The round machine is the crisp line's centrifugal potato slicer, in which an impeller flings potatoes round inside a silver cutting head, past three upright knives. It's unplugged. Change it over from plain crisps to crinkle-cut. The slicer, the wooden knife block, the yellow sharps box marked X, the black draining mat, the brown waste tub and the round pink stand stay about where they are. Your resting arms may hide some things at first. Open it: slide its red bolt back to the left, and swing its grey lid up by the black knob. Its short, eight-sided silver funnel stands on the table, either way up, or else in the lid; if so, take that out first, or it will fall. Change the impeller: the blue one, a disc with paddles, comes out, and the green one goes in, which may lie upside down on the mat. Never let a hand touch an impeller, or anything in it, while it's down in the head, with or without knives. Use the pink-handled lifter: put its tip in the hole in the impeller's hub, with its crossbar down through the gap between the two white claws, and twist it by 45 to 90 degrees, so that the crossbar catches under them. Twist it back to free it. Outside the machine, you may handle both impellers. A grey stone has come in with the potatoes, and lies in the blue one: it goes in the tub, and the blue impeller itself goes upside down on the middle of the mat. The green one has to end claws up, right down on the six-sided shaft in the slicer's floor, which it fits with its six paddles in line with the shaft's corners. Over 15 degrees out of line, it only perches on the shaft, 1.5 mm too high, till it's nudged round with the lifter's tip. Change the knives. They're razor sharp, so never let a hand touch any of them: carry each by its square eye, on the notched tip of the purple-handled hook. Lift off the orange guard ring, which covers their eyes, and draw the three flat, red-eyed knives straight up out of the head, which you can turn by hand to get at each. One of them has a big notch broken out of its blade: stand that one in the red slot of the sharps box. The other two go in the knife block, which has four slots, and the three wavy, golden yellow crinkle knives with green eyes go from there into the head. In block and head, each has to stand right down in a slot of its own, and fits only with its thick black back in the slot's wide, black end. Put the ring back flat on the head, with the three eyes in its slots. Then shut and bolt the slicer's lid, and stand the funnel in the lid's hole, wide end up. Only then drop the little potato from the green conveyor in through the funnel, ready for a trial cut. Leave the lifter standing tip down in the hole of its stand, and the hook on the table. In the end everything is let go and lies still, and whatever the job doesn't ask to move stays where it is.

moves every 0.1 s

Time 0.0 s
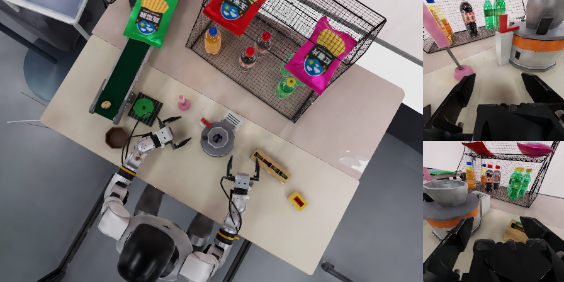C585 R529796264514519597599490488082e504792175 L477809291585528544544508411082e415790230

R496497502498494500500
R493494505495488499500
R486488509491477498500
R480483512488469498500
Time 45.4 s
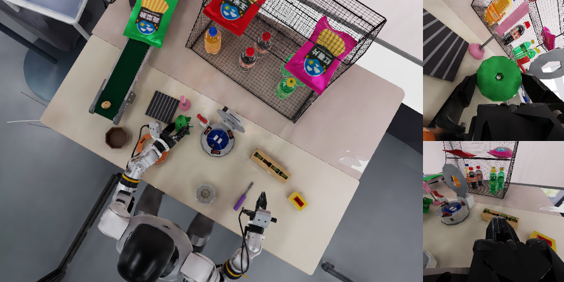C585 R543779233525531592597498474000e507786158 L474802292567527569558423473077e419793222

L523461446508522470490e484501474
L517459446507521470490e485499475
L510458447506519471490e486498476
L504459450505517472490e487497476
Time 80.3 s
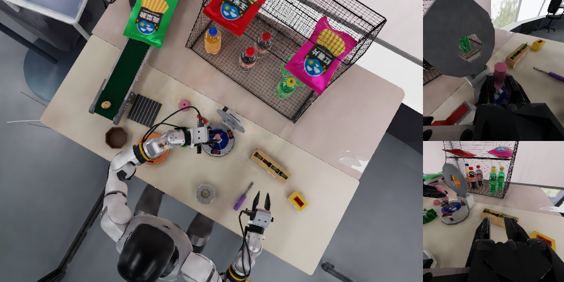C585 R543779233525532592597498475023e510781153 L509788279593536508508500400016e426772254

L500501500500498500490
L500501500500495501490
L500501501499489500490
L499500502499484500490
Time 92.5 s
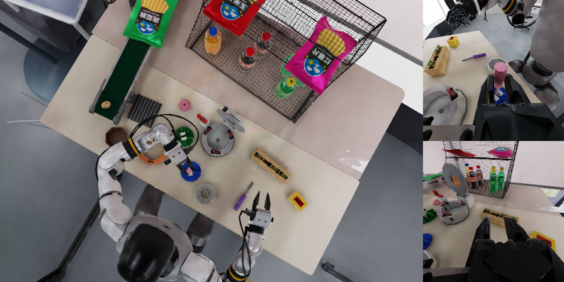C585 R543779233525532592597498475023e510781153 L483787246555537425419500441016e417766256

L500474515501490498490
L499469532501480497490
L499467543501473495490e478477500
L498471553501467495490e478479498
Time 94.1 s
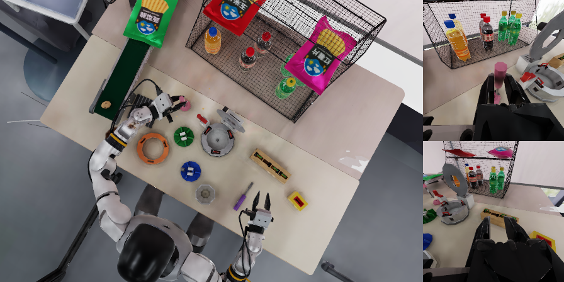C585 R543779233525532592597498475023e510781153 L477786314582536545548499413016e412763255

L497507508500495502490
L498502503
hold
hold
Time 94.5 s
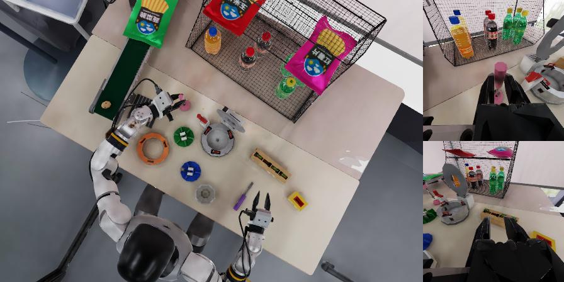C585 R543779233525532592597498475023e510781153 L477787315580536547551499414016e413763255

hold
hold
hold
hold
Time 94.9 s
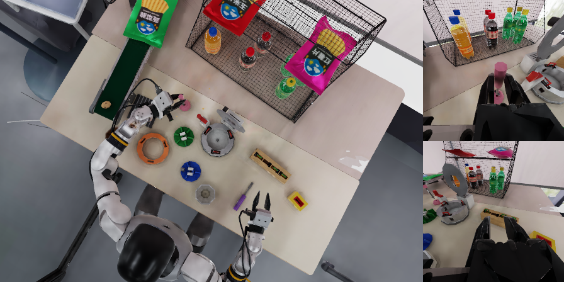C585 R543779233525532592597498475023e510781153 L477787315580537548551500414016e413763255

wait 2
L500503500500499499490
L499506501500498499490
L499506501
L498507501
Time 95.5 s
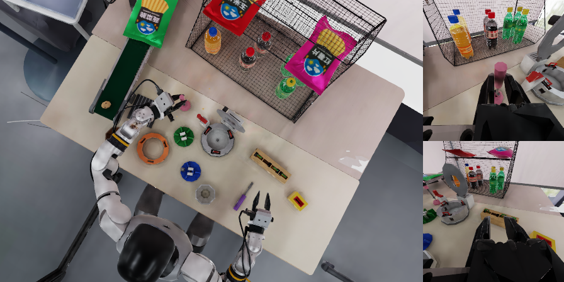C585 R543779233525532592597498475023e510781153 L477788315580536548552500414016e413764255

L497509501
L498509501
L497506501
L498505500
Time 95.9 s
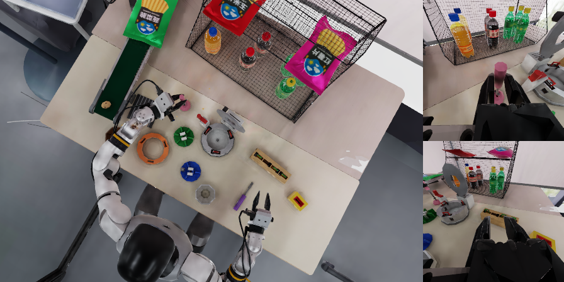C585 R543779233525532592597498475023e510781153 L477789316579536549552500415016e414765255

L498504500
L498504500
L498504500
L499503499
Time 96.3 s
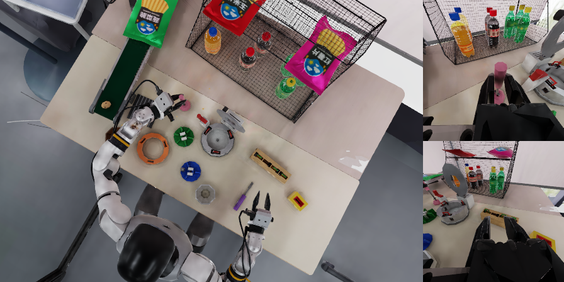C585 R543779233525532592597498475023e510781153 L477790316579536549553500415016e414765255

L499502499
hold
hold
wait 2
L500503499
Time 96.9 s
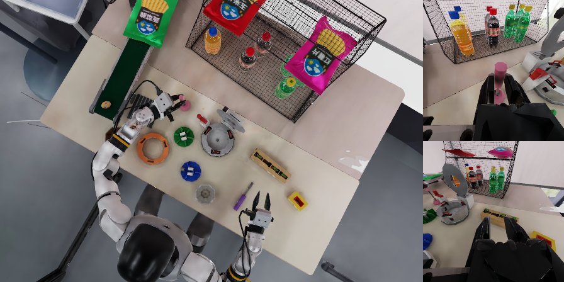C585 R543779233525532592597498475023e510781153 L476790315579536549553500415016e414765255

L500506499
L500505500
L500503501
hold
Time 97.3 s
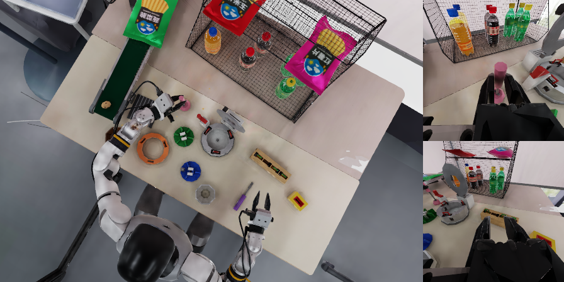C585 R543779233525532592597498475023e510781153 L477792315579536549553500415016e414766255

hold
hold
L500500500500499500525
L500500500500499500525
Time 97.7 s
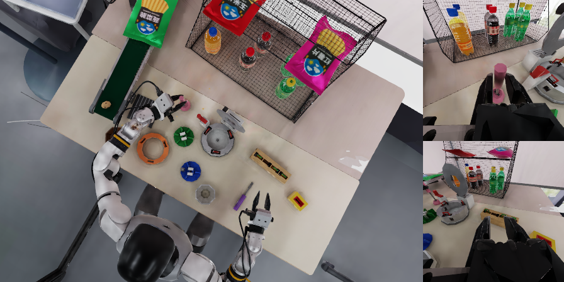C585 R543779233525532592597498475023e510781153 L477792315579536549553500415028e414766255

L501500500500500500520
hold
hold
hold
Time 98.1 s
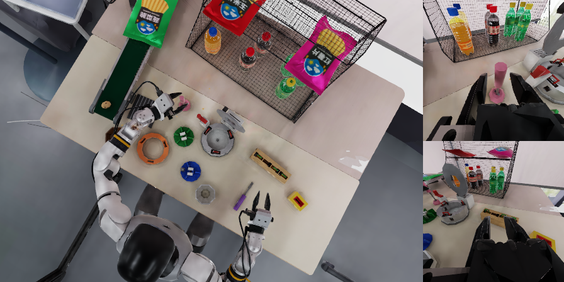C585 R543779233525532592597498475023e510781153 L477792315579536549553500415040e413766254

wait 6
L495498497
L491496494
L484489488
L478483484500500500500
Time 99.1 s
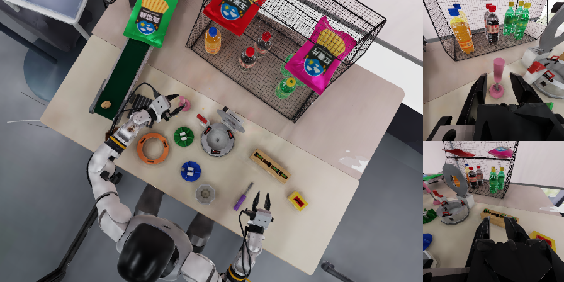C585 R543779233525532592597498475023e510781153 L472791313579538549553501415040e409765253

L484492467499508503500
L494505452498516506500
L501514442498522508496
L501519438498524509500
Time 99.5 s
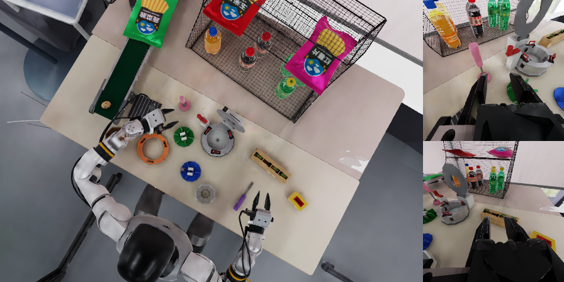C585 R543779233525532592597498475023e510781153 L469793297583545533536502407038e400762248

L499520439499524510495
L498521439499523510500
L498521439499523510500
L497522438499523511500
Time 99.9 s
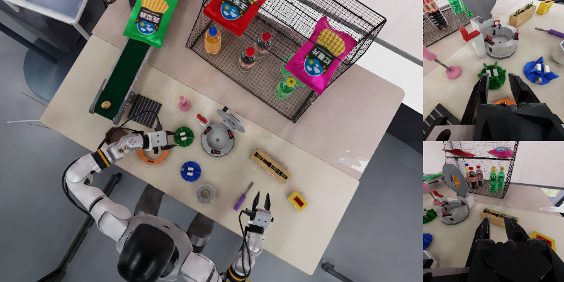C585 R543779233525532592597498475023e510781153 L469800276583555509508504400034e395759245

L497523438498524511495
L496524437498524511495
L494522448498519510500
L494517460498514508500
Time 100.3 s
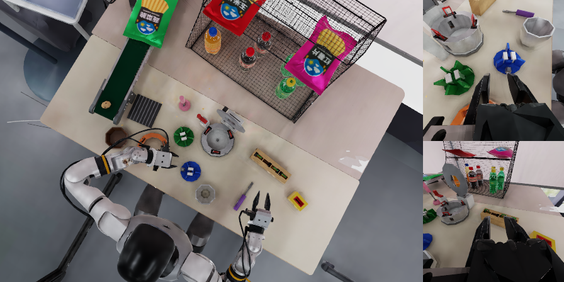C585 R543779233525532592597498475023e510781153 L469806256576564488482503402030e395759245

L494512477498507506500
L495507488498503504500
L497503495
L498503497
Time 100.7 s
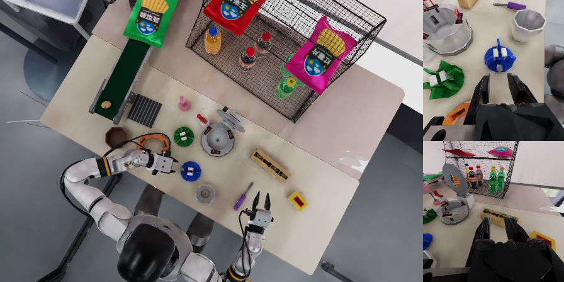C585 R543779233525532592597498475023e510781153 L469808253573566484477501403030e395759245

L498503497
L498502498
L498502498
L499502498
L499501498
hold
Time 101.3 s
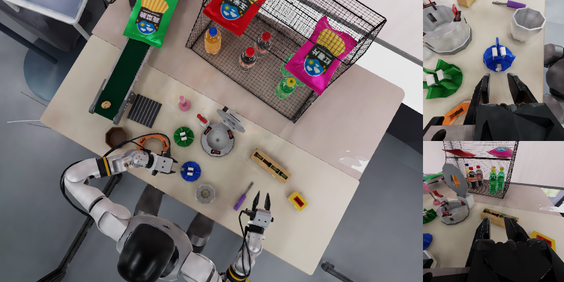C585 R543779233525532592597498475023e510781153 L468809252573567483477500403030e395759245

hold
hold
hold
L505505498
L509508497
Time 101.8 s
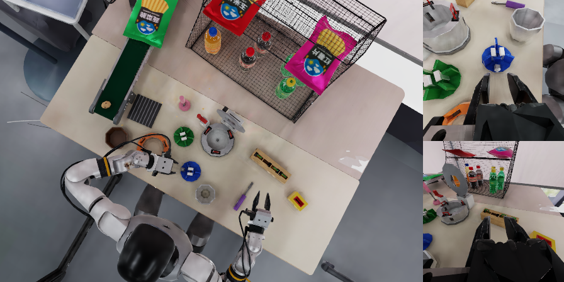C585 R543779233525532592597498475023e510781153 L469809251573566482477499403030e395760245

L511510497
L509509499
L507508500
L507507500
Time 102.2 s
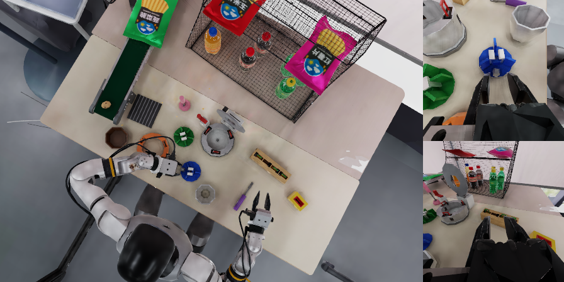C585 R543779233525532592597498475023e510781153 L472812250573566482477499403030e397763245

L507506501
L507505501
L507505501
L505504501
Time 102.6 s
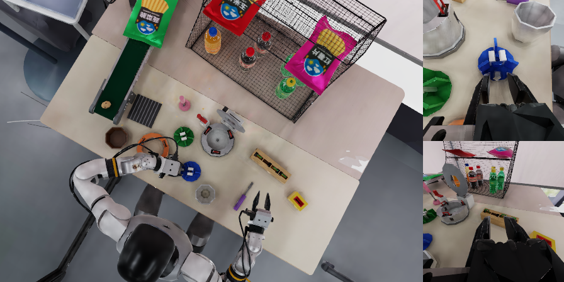C585 R543779233525532592597498475023e510781153 L474814249572567482477499403030e399765246

L503502501
L502500501
L502499501
L502499501
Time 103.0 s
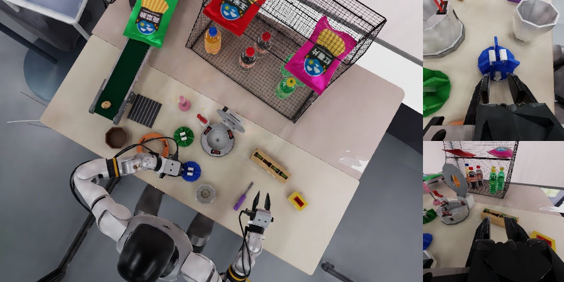C585 R543779233525532592597498475023e510781153 L474815249572567483477499403030e399766246

L502499501501500499471
L502499501501500499471
L501499501501500499484
L501499500500500499488
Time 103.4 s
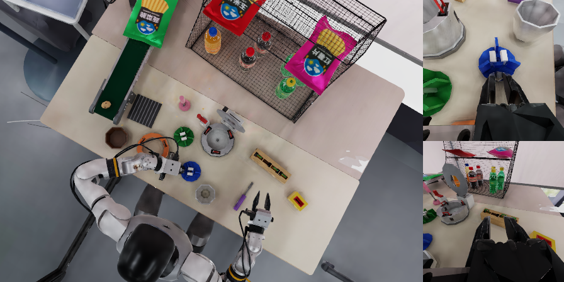C585 R543779233525532592597498475023e510781153 L474815250573567483477500403013e399766246

L501499500500500499488
L500500500500500500488
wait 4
L497491500
L495483501
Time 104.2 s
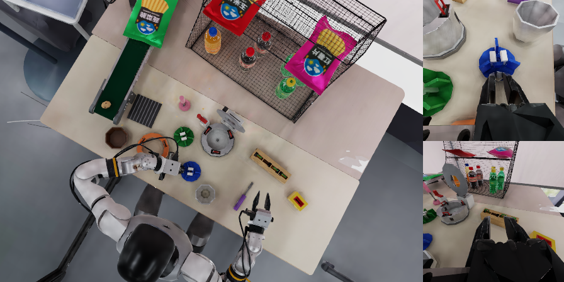C585 R543779233525532592597498475023e510781153 L474813250572567483477501403013e399765246

L493475501
L494473501
L497481500
L500490500
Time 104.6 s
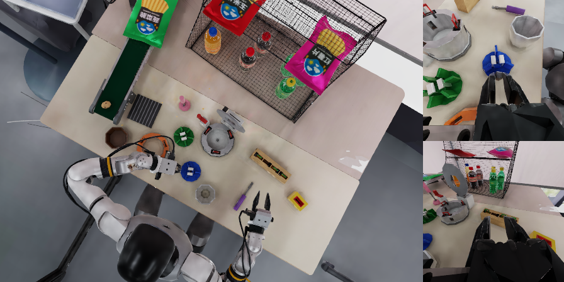C585 R543779233525532592597498475023e510781153 L472806251573567484477501403013e396760246

L499495508499494499490
L497496516499488499490
L493494531498476497490
L490494543498467497490
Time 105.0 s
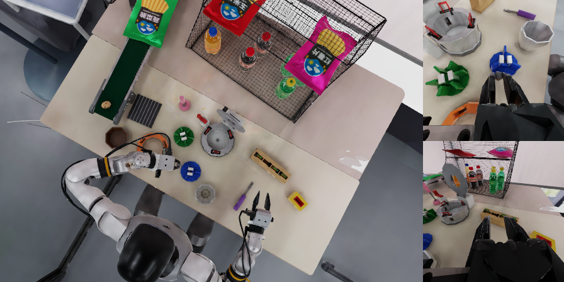C585 R543779233525532592597498475023e510781153 L471805257576565496495499400013e395759245

L483493549497462497490
L479493549497461497490
L469495545496461499490
L464495543496462500490
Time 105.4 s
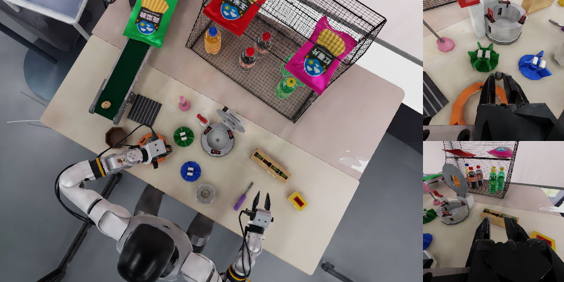C585 R543779233525532592597498475023e510781153 L462805272570566527540495408013e391756241

L456496537496463502490
L450498533495463503490
L444498526495464504490e489478486
L441498522495465504490e491475487
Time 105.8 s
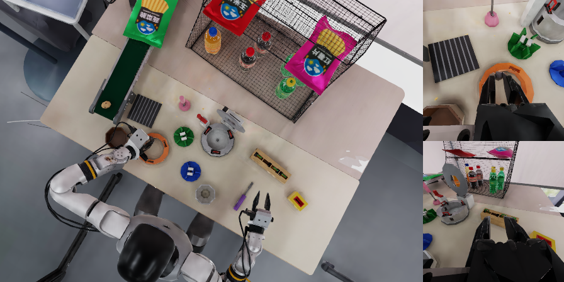C585 R543779233525532592597498475023e510781153 L442808281548573548575492435013e387748237

L440494517496467505490
L441490514498469505490
L443488509498471504490
L446486506499472503490e482509467
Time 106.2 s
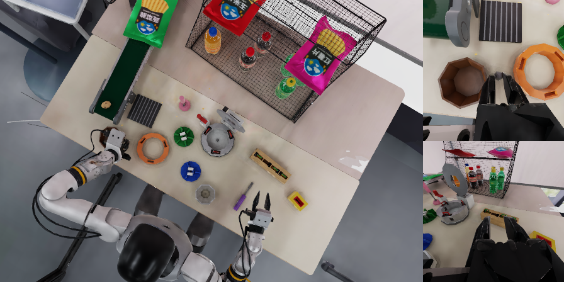C585 R543779233525532592597498475023e510781153 L418809280521581554595496469013e385739232

L464486514503481503490
L470503505499488505490
L484515504499494504490
L491522503499496502490e501515504
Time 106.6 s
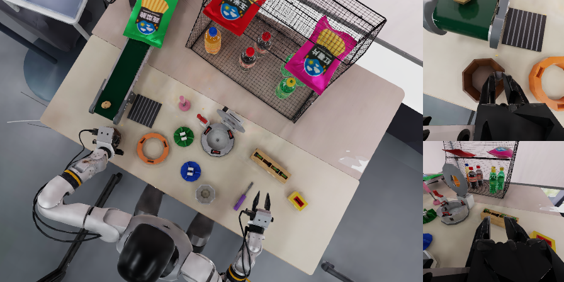C585 R543779233525532592597498475023e510781153 L411809284512581558598499482013e382743227

L494521501e500519502
L492519498498499502490
L488517491495500505490
L490512492496499504490
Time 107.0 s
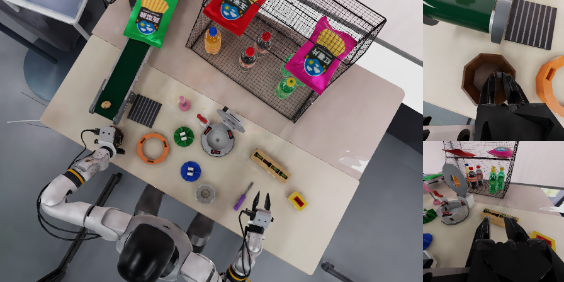C585 R543779233525532592597498475023e510781153 L410814284510582557599499483013e382748228

L496503499
L496501500
L497501500
L497501500
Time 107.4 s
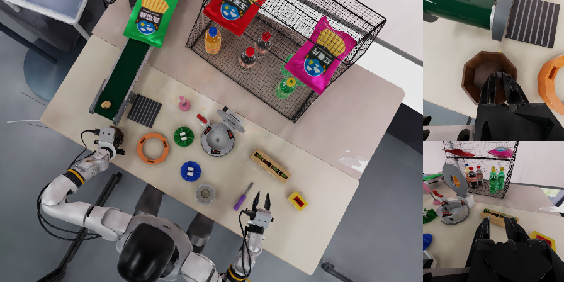C585 R543779233525532592597498475023e510781153 L410814283510582557599500484013e382748228

L498500501
L498500501
hold
R495503502502494501500 L499500500500500500514
R489505504503488502500 L500500500500500500512
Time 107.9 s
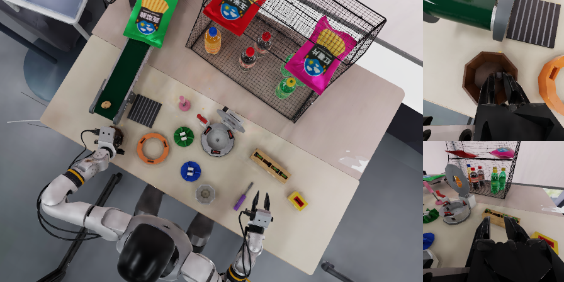C585 R542780233521531593598499479023e510781153 L409814284509582557599500484019e382748228

R479510508505477503500 L500492497500500500509
R471514510507468504500 L499483494
R467517510507463503500 L502472495e494493485
R464518510506462502500 L507464500502502498500e494498483
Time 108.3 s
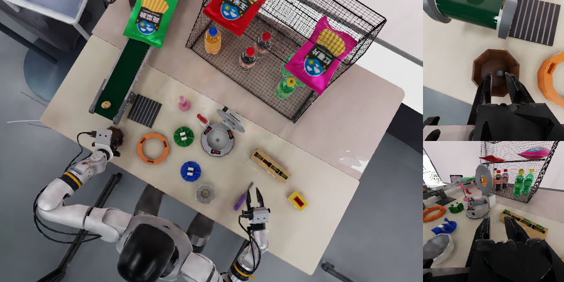C585 R532784236484523596599504516023e512781154 L408809281508582556599501485024e381745225

R463519510503462499500 L506474501
R461521510501461498500 L504486501
R461523509498462495500 L503496500
R460524508496462493500 L501499499
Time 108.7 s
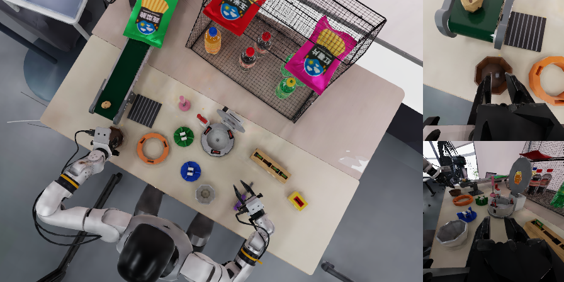C585 R519790240443523579581500558023e518782164 L408804282509581558599501483024e380745223

R459525508494463489500 L501500498e499508497
R459526508492464486500 L501500498e499510496
R459527508490467482500 L501501498
R459528508489469480500e515487537
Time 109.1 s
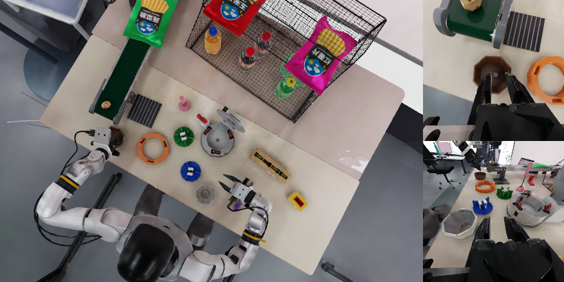C585 R505797244422540548550494587023e523780178 L409804281510582557599500483024e380747222

R457527509488471477500e513485538
R457529507487472474500
R465524506489479478500
R474518505491485483500 Le500511497
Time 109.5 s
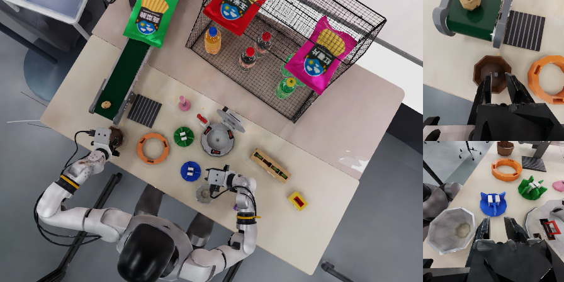C585 R492805247427566517519496598023e526776190 L409804281510582557599500483024e380748222

R488509503495493490500 Le500511497
R494504501498497495500e503493508
Re504493503
R498496503
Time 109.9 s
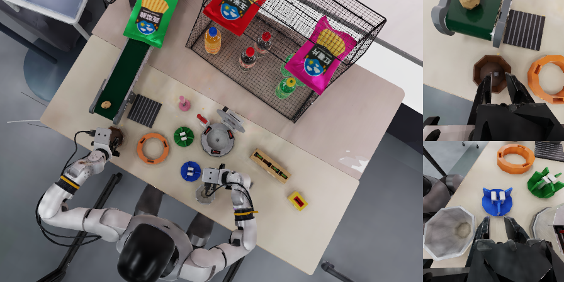C585 R490809246431572511515499599023e526775193 L409805281510582557598500483024e380750221

R496494504
R498494505
R499495504
R500497502
